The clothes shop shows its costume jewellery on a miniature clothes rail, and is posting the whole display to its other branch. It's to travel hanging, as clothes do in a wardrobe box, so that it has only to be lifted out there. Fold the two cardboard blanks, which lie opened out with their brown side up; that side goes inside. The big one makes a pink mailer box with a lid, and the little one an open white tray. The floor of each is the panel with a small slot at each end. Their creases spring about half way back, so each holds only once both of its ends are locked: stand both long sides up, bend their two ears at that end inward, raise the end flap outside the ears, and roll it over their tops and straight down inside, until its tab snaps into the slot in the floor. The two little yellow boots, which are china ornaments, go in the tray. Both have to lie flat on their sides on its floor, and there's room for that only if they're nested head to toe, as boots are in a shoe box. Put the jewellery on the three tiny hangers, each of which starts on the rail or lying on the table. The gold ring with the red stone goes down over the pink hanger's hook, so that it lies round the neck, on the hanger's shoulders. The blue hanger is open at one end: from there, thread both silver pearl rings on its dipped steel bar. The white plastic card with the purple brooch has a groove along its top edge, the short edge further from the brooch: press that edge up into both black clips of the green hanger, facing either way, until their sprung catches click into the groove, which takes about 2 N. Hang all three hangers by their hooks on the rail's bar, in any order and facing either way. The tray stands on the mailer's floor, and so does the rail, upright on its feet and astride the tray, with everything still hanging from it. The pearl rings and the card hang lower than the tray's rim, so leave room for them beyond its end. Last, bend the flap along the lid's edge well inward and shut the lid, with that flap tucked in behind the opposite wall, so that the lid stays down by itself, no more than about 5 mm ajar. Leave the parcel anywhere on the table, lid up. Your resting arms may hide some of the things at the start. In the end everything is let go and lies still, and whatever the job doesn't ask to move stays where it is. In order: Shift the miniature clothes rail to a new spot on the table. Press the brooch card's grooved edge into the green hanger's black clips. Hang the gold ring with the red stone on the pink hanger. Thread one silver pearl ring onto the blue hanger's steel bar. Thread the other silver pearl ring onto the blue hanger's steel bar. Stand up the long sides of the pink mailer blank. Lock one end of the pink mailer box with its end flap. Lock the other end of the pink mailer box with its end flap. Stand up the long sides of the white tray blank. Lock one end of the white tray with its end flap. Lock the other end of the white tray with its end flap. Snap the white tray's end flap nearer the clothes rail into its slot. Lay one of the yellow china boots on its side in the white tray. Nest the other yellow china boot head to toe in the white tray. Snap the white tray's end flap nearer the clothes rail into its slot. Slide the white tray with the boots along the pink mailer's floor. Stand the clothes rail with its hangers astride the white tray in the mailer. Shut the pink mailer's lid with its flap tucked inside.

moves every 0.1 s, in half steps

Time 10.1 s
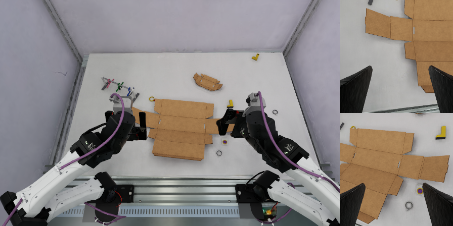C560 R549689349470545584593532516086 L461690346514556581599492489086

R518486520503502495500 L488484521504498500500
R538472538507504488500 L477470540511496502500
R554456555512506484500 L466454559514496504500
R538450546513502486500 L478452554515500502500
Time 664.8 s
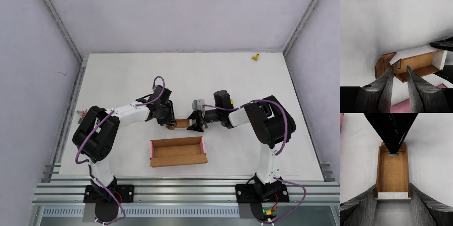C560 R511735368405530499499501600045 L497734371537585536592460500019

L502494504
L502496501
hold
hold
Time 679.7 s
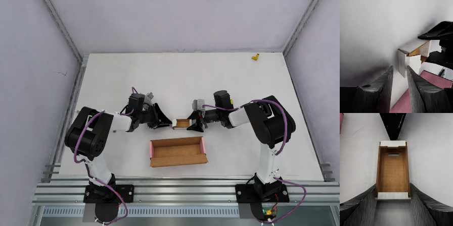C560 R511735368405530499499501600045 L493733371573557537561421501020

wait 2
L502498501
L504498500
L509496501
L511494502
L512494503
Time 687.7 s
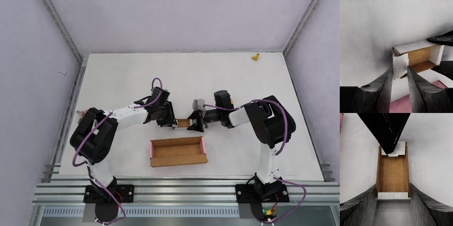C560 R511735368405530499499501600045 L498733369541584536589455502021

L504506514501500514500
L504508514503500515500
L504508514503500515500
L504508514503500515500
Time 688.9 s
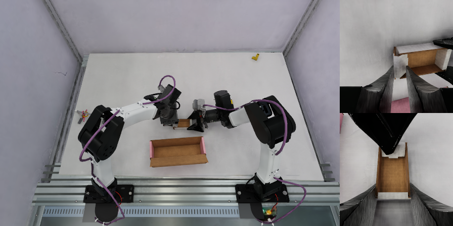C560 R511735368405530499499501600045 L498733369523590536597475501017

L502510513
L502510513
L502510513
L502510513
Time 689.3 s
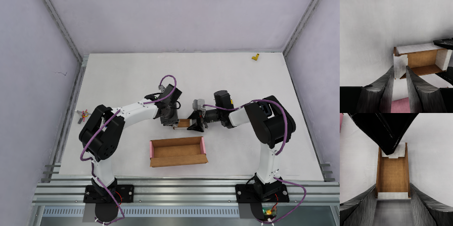C560 R511735368405530499499501600045 L498734369522591535597476501017

L503508511
L501506510
L500502507
L499498506
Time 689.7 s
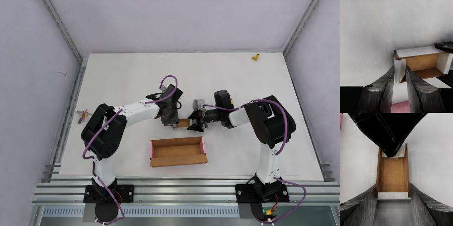C560 R511735368405530499500501600045 L499735370522591535597477501016

L500498504
L500498504
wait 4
L499500502500500504500
L499500502499500509500
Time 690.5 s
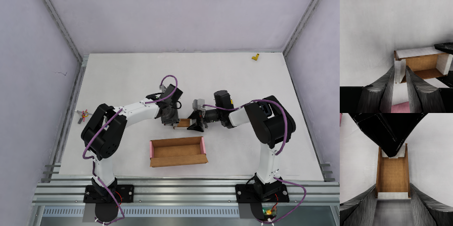C560 R511735368405530500500501600045 L499735370521591536597477501016

L499500502499500513500
L497500501500500516500
L497500501500500516500
L496500500500500516500
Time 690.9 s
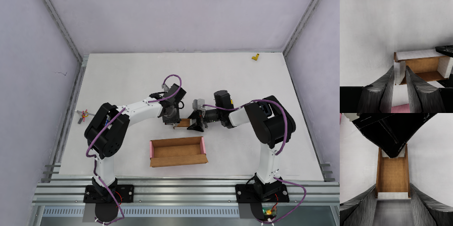C560 R511735368405531500500501600045 L499735371515592537599484500016

L496500500499498518500
L496500500499498518500
L495500497499498518495
L494500494497498517495
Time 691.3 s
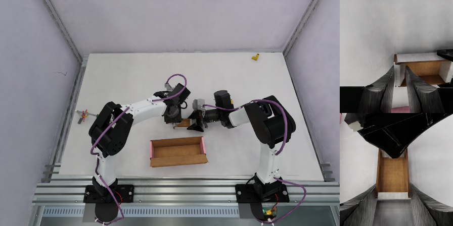C560 R511735368405531500500501600045 L499735372509592538600490500015

L494498494497498517495
L497498494495498516500
L495498493495498516500
L495498493498498515500
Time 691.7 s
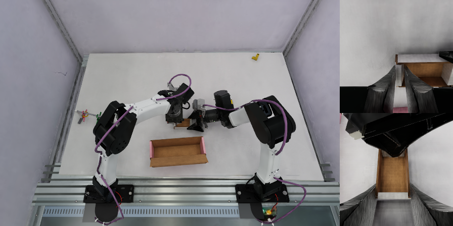C560 R511735368405531500500501600045 L499735372502593537600498499012

L495498493498498511488
L495498493498496508488
L497498494496496502492
L497498494496498502492
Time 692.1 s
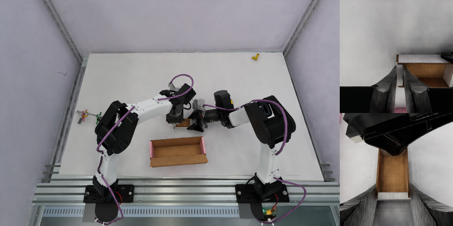C560 R511735368405531500500501600045 L498735372499593538600502499008

L498498492496498502492
L498498492
L497498494
L497498494
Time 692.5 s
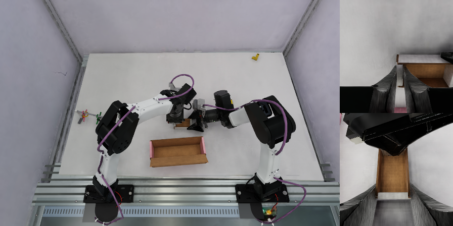C560 R511735368405530500500501600045 L498735372498593537600503499009

L497498494
L499498495
L498498496
hold
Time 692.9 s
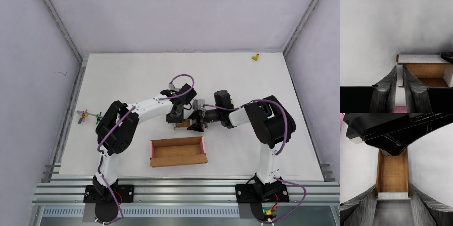C560 R511735368405530499499502600045 L498735371497593537600503500009

hold
hold
L499498497500500500514
L501498498500500500507
L501496498500500500521
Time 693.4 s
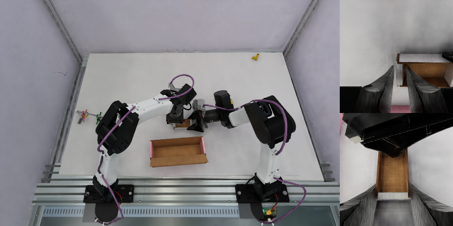C560 R511735368405530499499502600045 L498735371496593536600504500018

L502496501501500498512
L503492502501500498511
L503490502
L505486503
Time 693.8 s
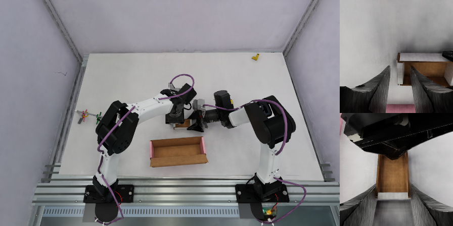C560 R511735368405530499499502600045 L498735371496593536600504501029

L503484502
L503488502
L503492499
L503494499
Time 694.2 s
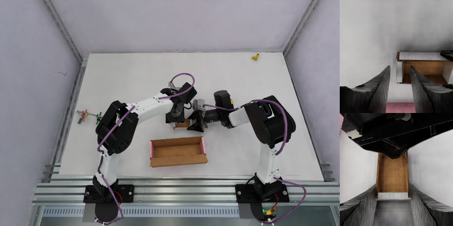C560 R511735368405530499499502600045 L498734371496593536600504501029

L502494501
L503494502
L503492502
L503494502
L503494502
L503494502
L502494501
L503494502
L502494501
L502494501
L503496499
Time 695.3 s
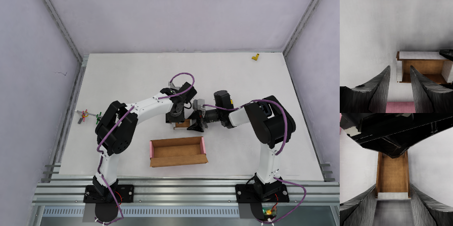C560 R511735368405530499499502600045 L498733371497593536600503501029

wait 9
L500494500
L500486500
L500478500
L498472499
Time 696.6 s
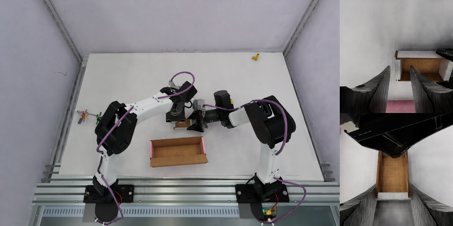C560 R511735368405530499499502600045 L499731372497593537600503501029

R499500502500500500522 L497468498
R499500502500500500522 L494468494
R500490500500500500518 L485464494
R500480500 L476462493
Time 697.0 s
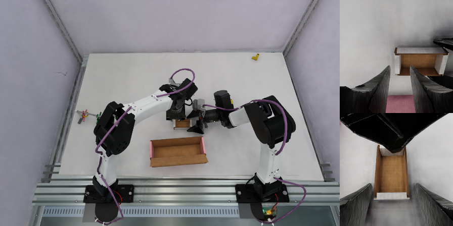C560 R511735368405531500500501600065 L499728372498593537600502501029

R498470499 L469458493
R501460498 L465456496
R498450499 L463456497
R497440501 L456458500
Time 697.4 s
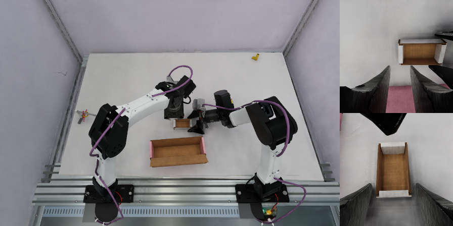C560 R512735368405533500501503600065 L498722370499593537600501500029

R494436503503498506500 L461472503
R492432507505498507500 L470484503
R490432508507496508500 L478496501
R490438508507496508500 L481500501
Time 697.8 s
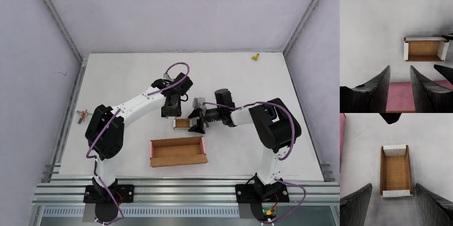C560 R512732367406534500502505600065 L495718370499593537600501501029

R490442508507496508500 L483500502
R489448507507496508500 L485500503
R489450507507496508500 L489500503
R489450510508496510500 L496498502
